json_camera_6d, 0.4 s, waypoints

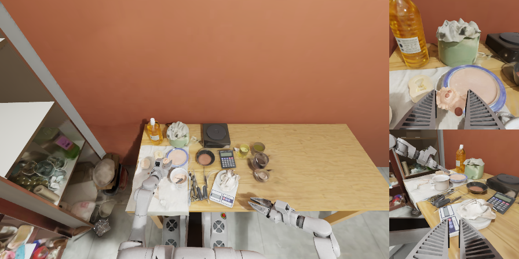R 326 412 1042, -71 -10 69, 59 -62 51, 19. L -201 227 1314, 15 -28 95, 98 13 -12, 59. Camera 1241, 0 -64 -77
{"right": {"position": [0.326, 0.412, 1.042], "rotation": [-0.378, -0.777, -0.504, 0.592, -0.621, 0.514], "gripper": 0.019}, "left": {"position": [-0.201, 0.227, 1.314], "rotation": [0.085, -0.952, -0.293, 0.985, 0.125, -0.122], "gripper": 0.059}}

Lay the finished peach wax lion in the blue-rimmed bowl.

{"right": {"position": [0.326, 0.412, 1.042], "rotation": [-0.378, -0.777, -0.503, 0.592, -0.621, 0.514], "gripper": 0.020}, "left": {"position": [-0.135, 0.190, 1.352], "rotation": [0.251, -0.907, -0.338, 0.889, 0.354, -0.290], "gripper": 0.054}}
